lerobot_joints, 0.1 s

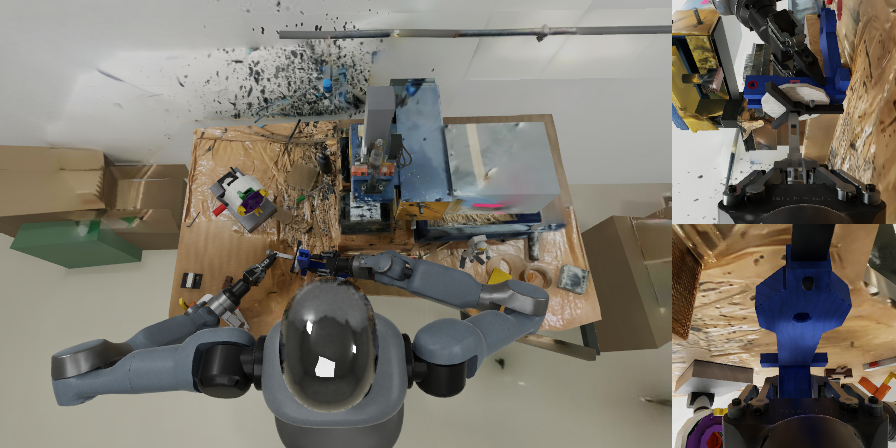R joints -26 39 -47 118 -142 17 10, 311 90 80, 20 85 -49, -97 23 0, 34. L joints 79 -13 17 -105 48 0 -54, 327 191 113, 71 -70 -1, -2 0 -100, 16. Camera -16 -15 1283, 36 1 -93, -1 -100 -1
{"right_j1.pos": -26.3, "right_j2.pos": 39.5, "right_j3.pos": -46.7, "right_j4.pos": 117.6, "right_j5.pos": -142.0, "right_j6.pos": 17.3, "right_j7.pos": 10.4, "right_grip.pos": 33, "left_j1.pos": 78.5, "left_j2.pos": -12.6, "left_j3.pos": 17.3, "left_j4.pos": -105.4, "left_j5.pos": 47.6, "left_j6.pos": 0.1, "left_j7.pos": -53.9, "left_grip.pos": 15}

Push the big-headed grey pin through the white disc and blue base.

{"right_j1.pos": -26.3, "right_j2.pos": 39.5, "right_j3.pos": -46.7, "right_j4.pos": 117.6, "right_j5.pos": -142.0, "right_j6.pos": 17.3, "right_j7.pos": 10.4, "right_grip.pos": 18, "left_j1.pos": 78.5, "left_j2.pos": -12.9, "left_j3.pos": 17.4, "left_j4.pos": -106.0, "left_j5.pos": 47.9, "left_j6.pos": 0.6, "left_j7.pos": -53.4, "left_grip.pos": 0}
